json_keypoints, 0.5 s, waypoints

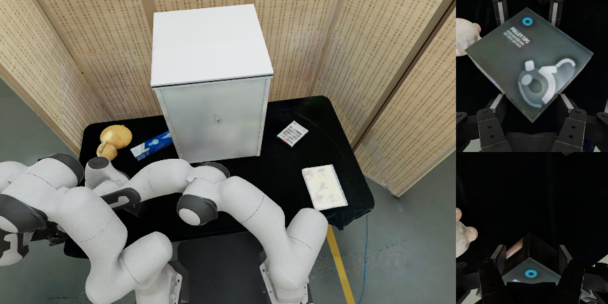R 300 521 60, -20 39 -90, -89 -45 0, 56. L 240 624 62, 27 -52 -81, -88 -47 1, 56. Camera -158 -39 1191, 52 -4 -85, -11 -99 -2
{"right": {"points": [324.4, 474.3, 168.2, 334.0, 538.2, 60.3, 266.4, 503.8, 60.5]}, "left": {"points": [208.2, 686.2, 159.4, 206.4, 606.7, 61.9, 273.7, 642.1, 61.4]}}

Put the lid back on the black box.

{"right": {"points": [311.4, 458.9, 208.3, 318.1, 525.4, 101.6, 249.7, 492.1, 103.7]}, "left": {"points": [218.5, 653.5, 193.0, 213.0, 573.2, 96.3, 281.4, 606.2, 94.8]}}
